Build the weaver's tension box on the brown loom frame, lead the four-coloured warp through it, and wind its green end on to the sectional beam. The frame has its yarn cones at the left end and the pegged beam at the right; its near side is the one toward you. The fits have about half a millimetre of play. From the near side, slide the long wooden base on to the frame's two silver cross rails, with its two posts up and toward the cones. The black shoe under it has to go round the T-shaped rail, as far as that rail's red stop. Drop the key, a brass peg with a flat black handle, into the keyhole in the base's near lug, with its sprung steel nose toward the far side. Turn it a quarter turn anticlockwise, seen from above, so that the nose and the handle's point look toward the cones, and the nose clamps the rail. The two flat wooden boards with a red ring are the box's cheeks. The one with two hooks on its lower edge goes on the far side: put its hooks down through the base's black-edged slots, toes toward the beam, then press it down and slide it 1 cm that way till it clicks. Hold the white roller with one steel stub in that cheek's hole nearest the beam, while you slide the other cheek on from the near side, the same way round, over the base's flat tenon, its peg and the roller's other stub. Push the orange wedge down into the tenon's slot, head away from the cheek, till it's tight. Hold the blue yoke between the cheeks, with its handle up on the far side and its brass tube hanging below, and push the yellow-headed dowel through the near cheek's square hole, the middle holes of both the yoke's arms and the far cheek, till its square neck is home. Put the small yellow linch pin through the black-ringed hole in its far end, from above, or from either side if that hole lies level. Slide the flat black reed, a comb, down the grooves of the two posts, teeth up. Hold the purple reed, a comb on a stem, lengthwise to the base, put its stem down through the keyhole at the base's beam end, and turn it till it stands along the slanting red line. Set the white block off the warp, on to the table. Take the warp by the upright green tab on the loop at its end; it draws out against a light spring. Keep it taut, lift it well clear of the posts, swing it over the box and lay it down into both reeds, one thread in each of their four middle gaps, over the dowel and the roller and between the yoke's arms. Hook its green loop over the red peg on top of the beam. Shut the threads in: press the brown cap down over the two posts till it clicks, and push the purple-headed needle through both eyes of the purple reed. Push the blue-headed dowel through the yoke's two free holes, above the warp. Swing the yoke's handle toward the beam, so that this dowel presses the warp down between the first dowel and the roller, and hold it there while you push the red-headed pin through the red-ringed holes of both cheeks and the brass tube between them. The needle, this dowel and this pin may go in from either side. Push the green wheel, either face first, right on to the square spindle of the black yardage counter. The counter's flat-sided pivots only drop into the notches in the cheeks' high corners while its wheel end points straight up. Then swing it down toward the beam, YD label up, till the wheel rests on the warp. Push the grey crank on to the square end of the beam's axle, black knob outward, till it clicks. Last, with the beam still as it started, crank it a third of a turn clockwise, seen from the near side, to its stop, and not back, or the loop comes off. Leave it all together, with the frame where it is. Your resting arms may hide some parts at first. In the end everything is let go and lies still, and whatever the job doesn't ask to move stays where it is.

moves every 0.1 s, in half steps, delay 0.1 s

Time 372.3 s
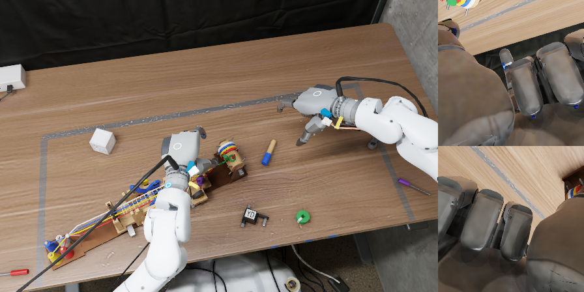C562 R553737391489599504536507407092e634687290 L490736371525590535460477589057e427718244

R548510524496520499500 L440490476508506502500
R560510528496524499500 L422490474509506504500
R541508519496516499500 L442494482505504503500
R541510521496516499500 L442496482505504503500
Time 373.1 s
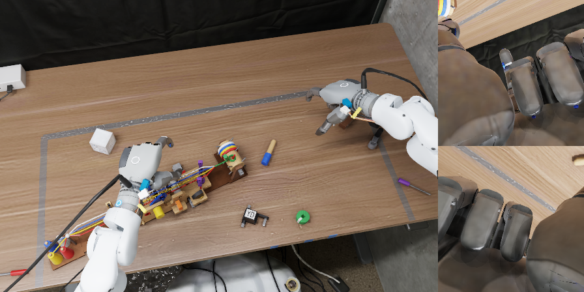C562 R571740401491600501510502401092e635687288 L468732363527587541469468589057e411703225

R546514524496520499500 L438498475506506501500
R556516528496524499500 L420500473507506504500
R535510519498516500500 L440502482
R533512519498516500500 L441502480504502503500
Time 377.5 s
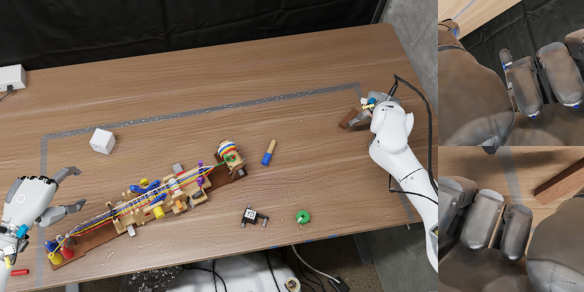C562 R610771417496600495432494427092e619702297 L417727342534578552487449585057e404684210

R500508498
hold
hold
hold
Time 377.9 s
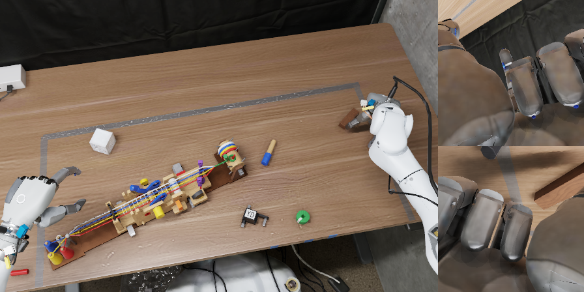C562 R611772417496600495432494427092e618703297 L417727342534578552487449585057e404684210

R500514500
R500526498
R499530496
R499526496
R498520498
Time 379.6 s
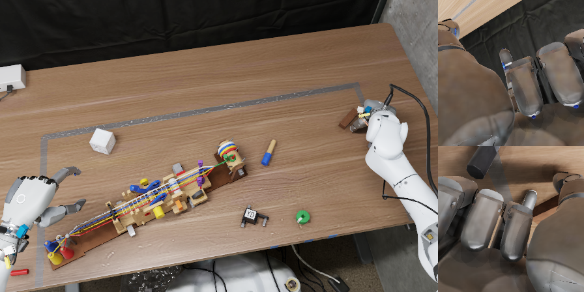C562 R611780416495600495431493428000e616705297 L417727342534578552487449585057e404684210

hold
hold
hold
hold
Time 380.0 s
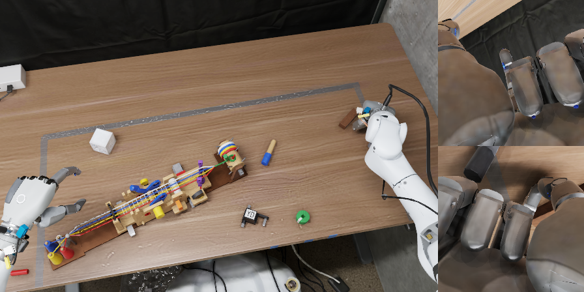C562 R610780416495600495431493427000e615705297 L417727342534578552487449585057e404684210

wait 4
R500500500500500500540
R500500500500500500540
R500498500500500500540
R500500498500500500540
R501500496500500500540
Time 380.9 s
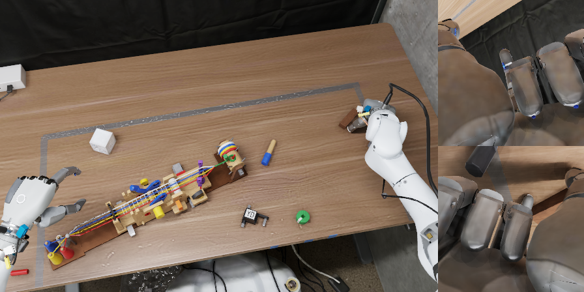C562 R610779417495600496432494427063e616705297 L417727342534578552487449585057e404684210

R501498496500500500528
R501498496500500500513
hold
hold
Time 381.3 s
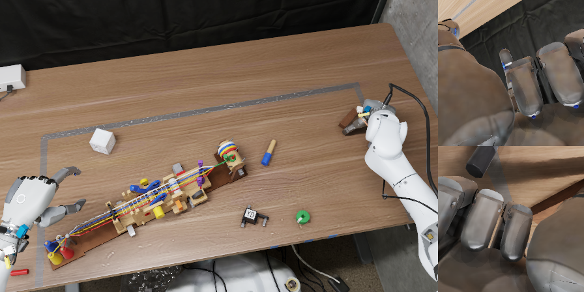C562 R610779416496600495432494427091e616705297 L417727342534578552487449585057e404684210

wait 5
R500478500
R500454500
R503432507
R504424509
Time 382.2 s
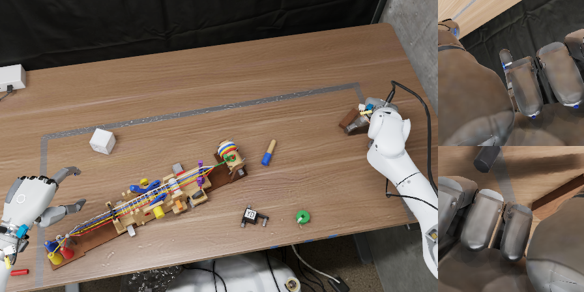C562 R610773415495600494431492428091e618703297 L417727342534578552487449585057e404684210

R502456509
R500492508
R498516502
R496520499
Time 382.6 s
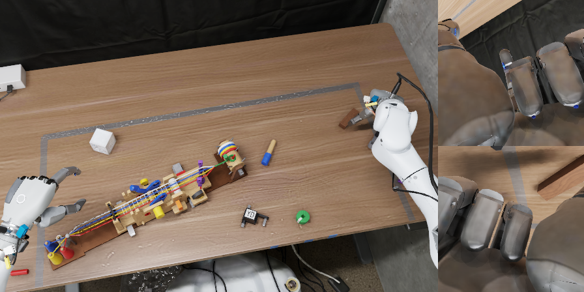C562 R611768417495600496431494428091e620701297 L417727342534578552487449585057e404684210

R496520499
R496520497
R498518498
R498512500
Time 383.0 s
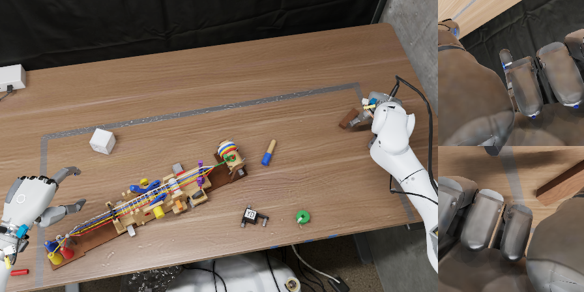C562 R611771417495600496431494428091e619702297 L417727342534578552487449585057e404684210

R496506499
R496502501
hold
hold
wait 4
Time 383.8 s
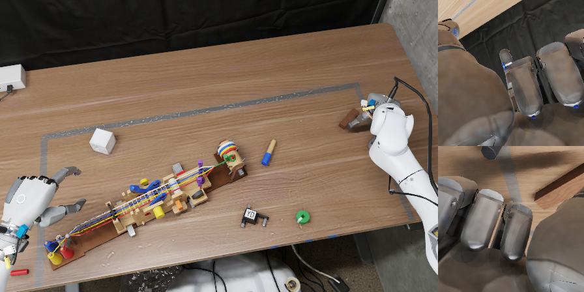C562 R611772417495600495431493428091e618703297 L417727342534578552487449585057e404684210

hold
R498514500
R498526500
R499530496498498502500
R499526496
R503520496
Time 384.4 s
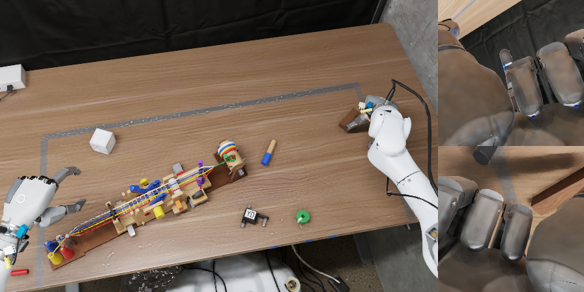C562 R610776417495600495432493427091e617704297 L417727342534578552487449585057e404684210

R501518496
R499518496
R499514496
R499512496500500500490
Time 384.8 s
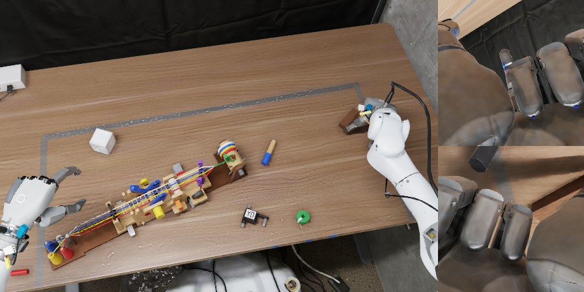C562 R610778417495600495432493427091e616705297 L417727342534578552487449585057e404684210

R500512498500500500490
R501512496
R501508496
R500504498500500500460
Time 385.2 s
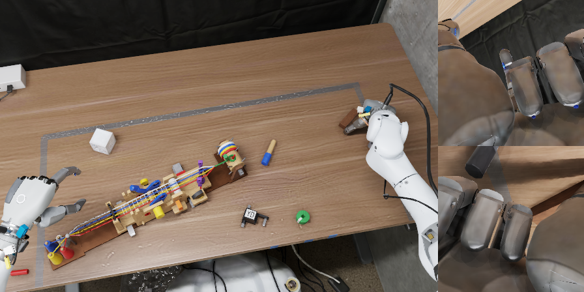C562 R610780417495600495432493427084e616705297 L417727342534578552487449585057e404684210

R500504498500500500460
R499506494498500502460
R499506494498500502460
R500502498500500500478
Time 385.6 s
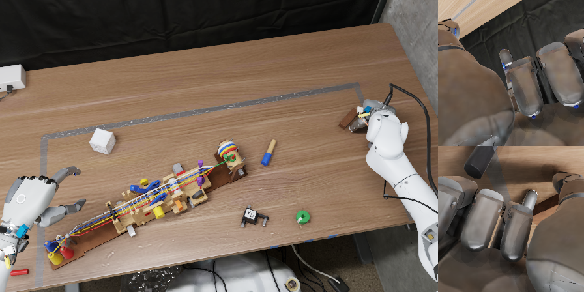C562 R610780416495600495432493427000e616705297 L417727342534578552487449585057e404684210

hold
hold
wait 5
R500500500500500500540
R500500500500500500540
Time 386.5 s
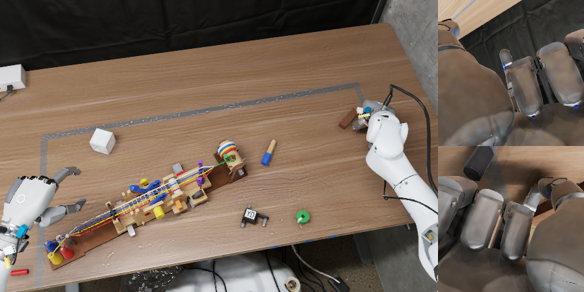C562 R610780416495600495432493427015e616705297 L417727342534578552487449585057e404684210

R500498500500500500540
R500500498500500500540
R500498498498500500540
R501498496498500500528
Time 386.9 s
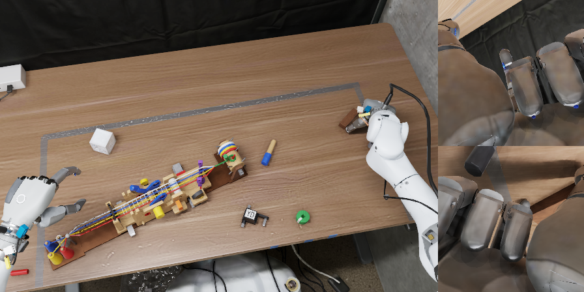C562 R610780417495600496432493427079e616705297 L417727342534578552487449585057e404684210

R500496498500500500513
hold
hold
hold
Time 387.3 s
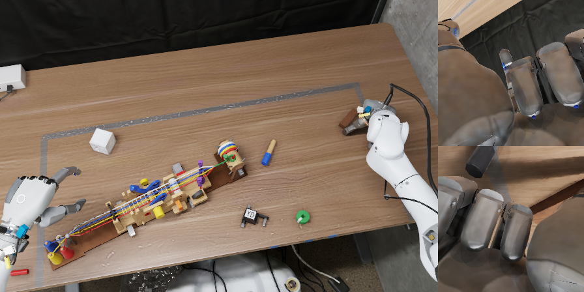C562 R610779416495600496432493427091e617704297 L417727342534578552487449585057e404684210

hold
R500478500
R500456500
R503434505
R505424507
R502456509
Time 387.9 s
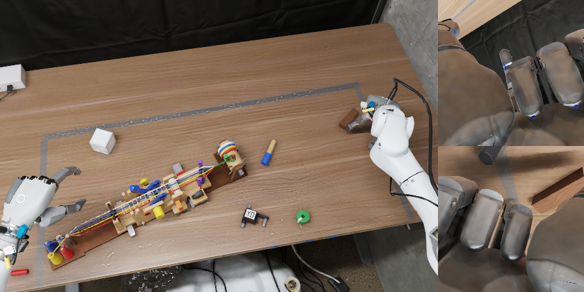C562 R611769416495600495432492427091e619702297 L417727342534578552487449585057e404684210

R501494506
R498518500
R496520497
R495520497
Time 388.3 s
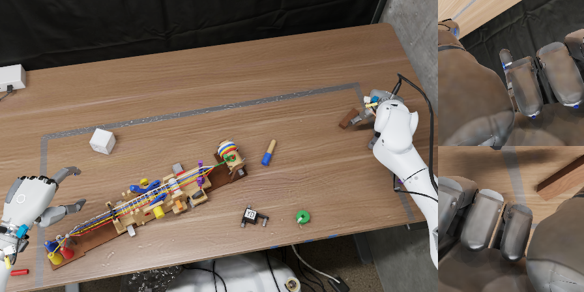C562 R611768417495600496432494427091e620702297 L417727342534578552487449585057e404684210

R495520497
R496520497
R496514497
R496508497
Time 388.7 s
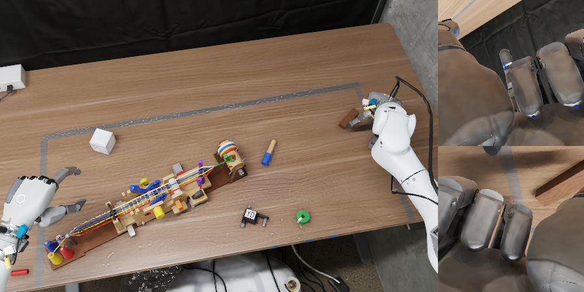C562 R611771417495600496432494427091e619702297 L417727342534578552487449585057e404684210

R496504497
R496504499
R496504499
hold
hold
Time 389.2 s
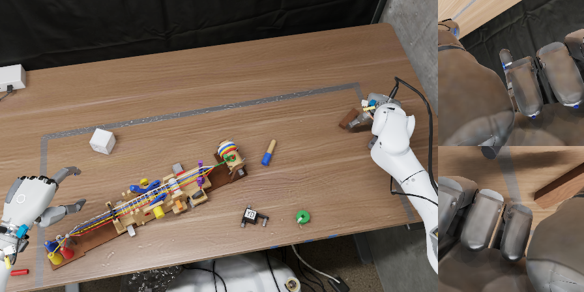C562 R611772417495600496432493427091e619703297 L417727342534578552487449585057e404684210

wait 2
R500514500
R500524500
R499528496498502500500
R499524496
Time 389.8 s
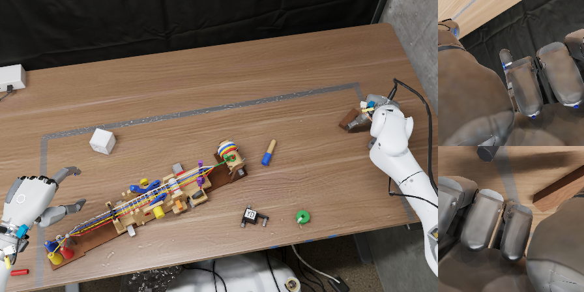C562 R610775417495600496432493427091e618704297 L417727342534578552487449585057e404684210

R500520498
R502514500
R502514500
R500510500
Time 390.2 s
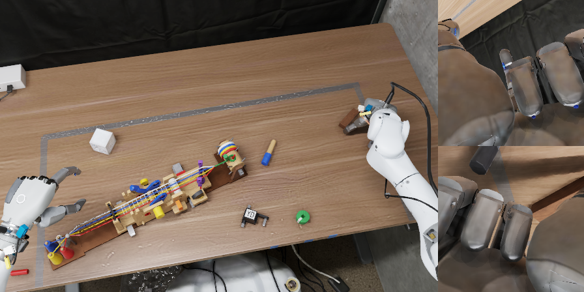C562 R610778416495600495432493427091e616705297 L417727342534578552487449585057e404684210

R500508500500500500490
R500506500500500500490
R500506500
R500506500
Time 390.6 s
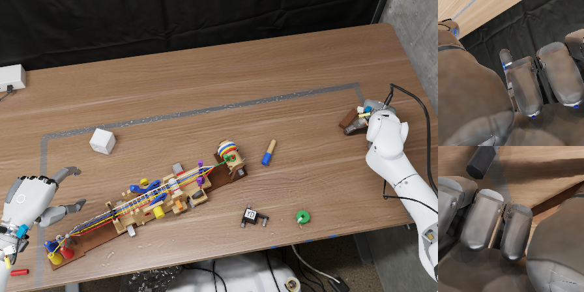C562 R610780416495600495432493427084e616705297 L417727342534578552487449585057e404684210

R500504500500500500460
R500504498498500500460
R499506494498500502460
R499504496498500500460
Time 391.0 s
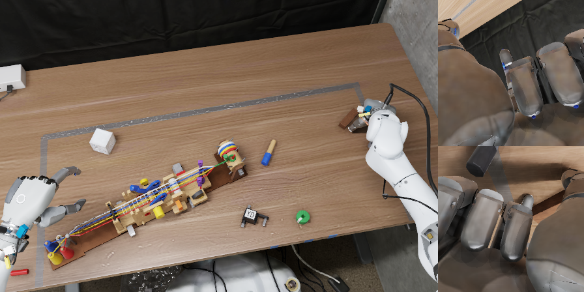C562 R610780417495600495432493427025e616705297 L417727342534578552487449585057e404684210

R501504496498500500478
hold
hold
hold
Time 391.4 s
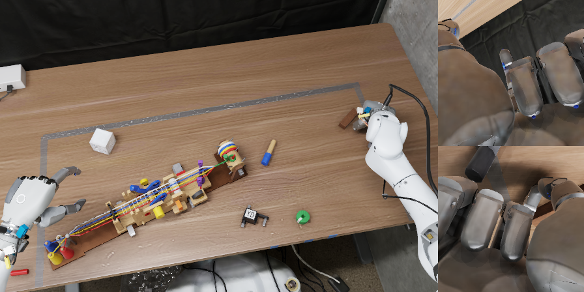C562 R610780416495600495432493427000e616705297 L417727342534578552487449585057e404684210

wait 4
R500500500500500500540
R500500500500500500540
R500498500500500500540
R500500498500500500540
R501500496500500500540
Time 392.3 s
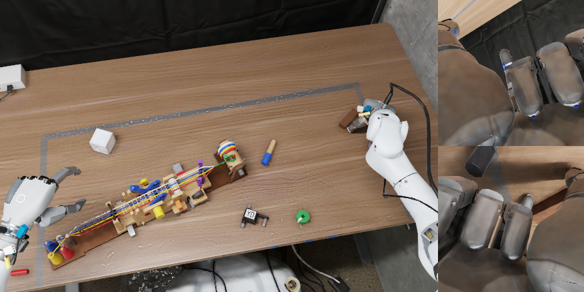C562 R610779417495600495432493427063e616705297 L417727342534578552487449585057e404684210

R501498496500500500528
R500498498500500500513
hold
hold
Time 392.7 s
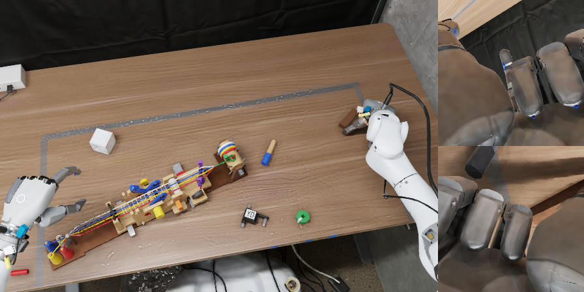C562 R610779416495600495432493427091e616705297 L417727342534578552487449585057e404684210

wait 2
R502472500504500503500
R500448502505500505500
R495434515514500513500
R485436525520500520500
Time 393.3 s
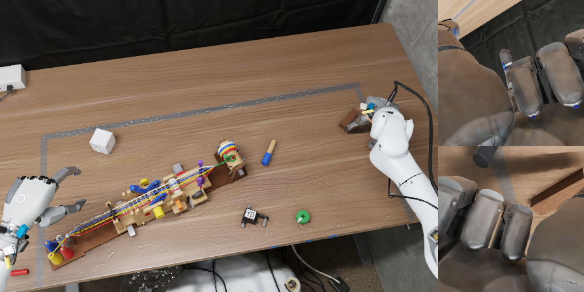C562 R609771417489599499432492427091e619704295 L417727342534578552487449585057e404684210

R492472517516500513500
R501504506505502505500
R496522497
R496520499502500502500
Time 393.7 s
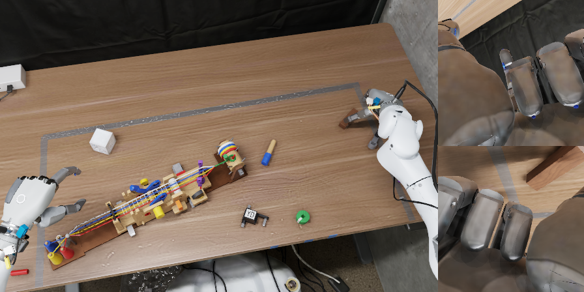C562 R608769420483598505432492427091e620705293 L417727342534578552487449585057e404684210

R493516503
R496520499
R498516500
R498510500
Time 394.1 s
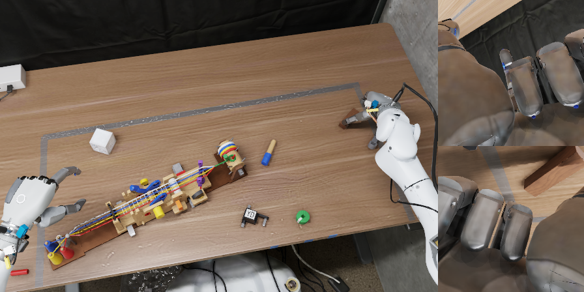C562 R608771420482598507432493427091e619706293 L417727342534578552487449585057e404684210

R498506500
R496504501
R496504501
R496502501
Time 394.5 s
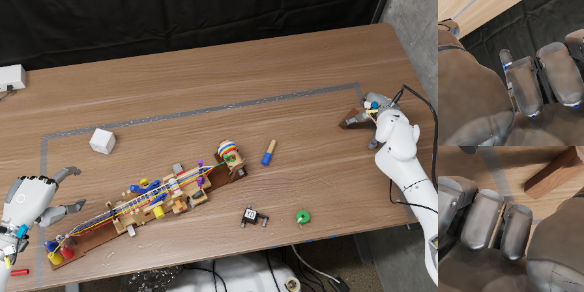C562 R608772420482598506432492427091e618706293 L417727342534578552487449585057e404684210

hold
hold
R496514501502500502500
R496524501
R496530499502500502500
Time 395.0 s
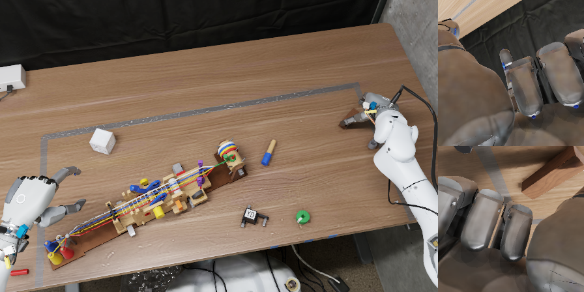C562 R607774420482598507433493426091e618707293 L417727342534578552487449585057e404684210

R498526498
R499522496
R500520498
R498518498
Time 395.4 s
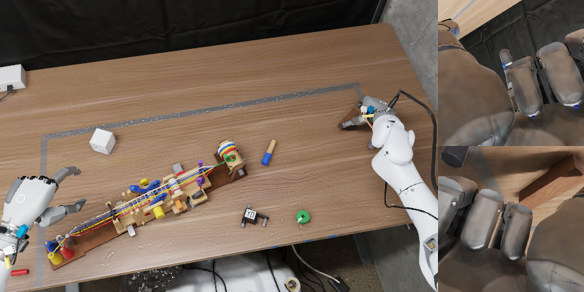C562 R606778421481598508433493426091e616708293 L417727342534578552487449585057e404684210

R498512500
R500508500500500502490
R500508500500500500490
R500506500
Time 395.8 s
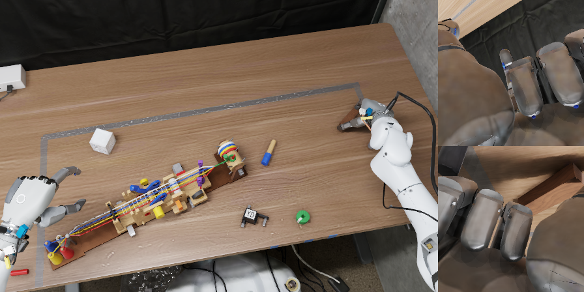C562 R606780420481598508433493426084e615709293 L417727342534578552487449585057e404684210

R500506500
R500504500498500500460
R500504498498500500460
R499506496498500502460
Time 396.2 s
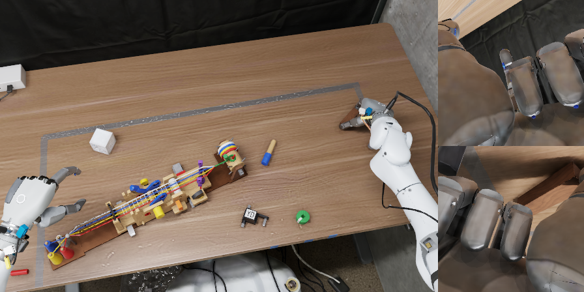C562 R606780421481598508433493426073e615709293 L417727342534578552487449585057e404684210

R499506496498500502460
R499506496498500500460
R499506496
R499506496
R499506496
R499506496
R499506496
R499506496
R499506496
R499506496
R499476496 L479482514493496505500
R499444496 L458464528486492507500
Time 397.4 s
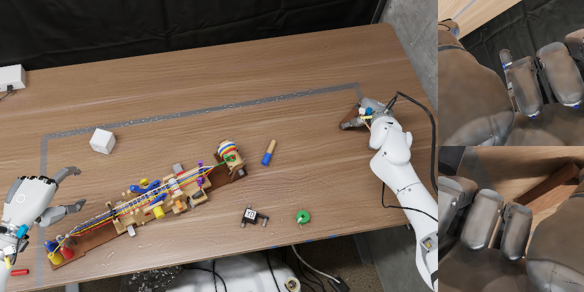C562 R606780420481598507433492426073e616708293 L416727343533580550486451586057e403682211

R478418489 L436438544483488513500
R457406483 L426430552479484514500
R438428475 L435434548483486513500e485472532
R436450475502494500490 L447442540487490512500e489482533
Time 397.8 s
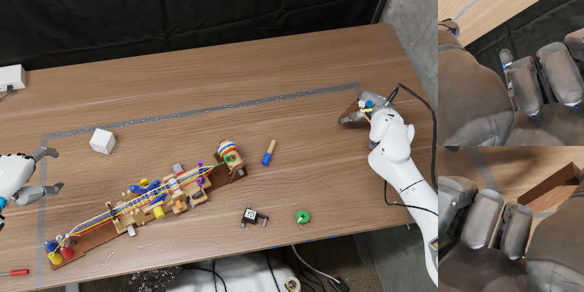C562 R599764417481598507432492427073e619706291 L402716351522589541481463591057e400676215

R437464471502492500490 L449446539488490508500
R459476479 L466458528493492507500
R457478479500494500490 L471470521493494507500
R448476475500492500490 L472474519491494504500e495500525
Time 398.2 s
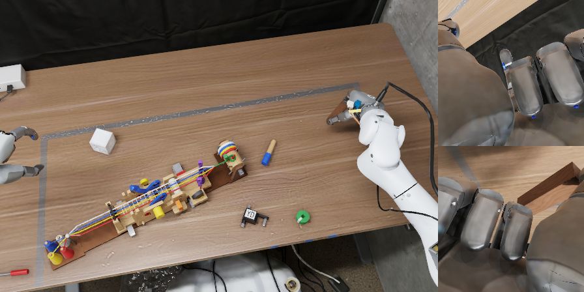C562 R589759412481598507435492424073e620706290 L395709356516592535477469592057e398672220

R436472473502488500490 L466466526491492506500e496500532
R457480481500492500490 L477470522497494504500
R457482479500490500490 L500490502498498502500
R448476475500488498490 L516514481492498498500
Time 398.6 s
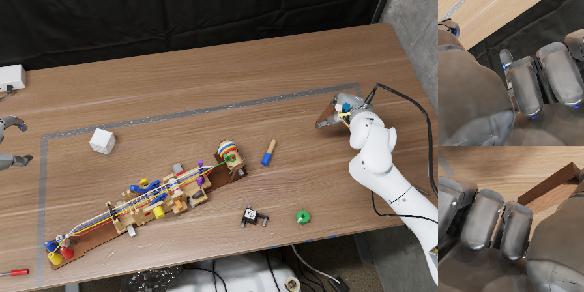C562 R579755407480598505441492420073e621706290 L391705359513594531474473593057e398673223

R437474471502486498490 L524522474491498496500e512548482
R453482480502490500490e494506499 L516514483495498497500e512548490
R455482481500490500490e494506501 L522510484497498495521
R446482475500488500490 L528518473493498496521
